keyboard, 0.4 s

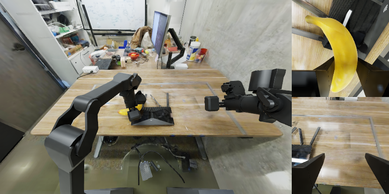R 334 347 296, -3 71 70, 100 -1 5, 86. L -90 466 326, -2 100 7, 34 8 -94, 33. Camera 539, -1 72 69, 100 1 0

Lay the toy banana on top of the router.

L> d93 r3 s9 e23 x7
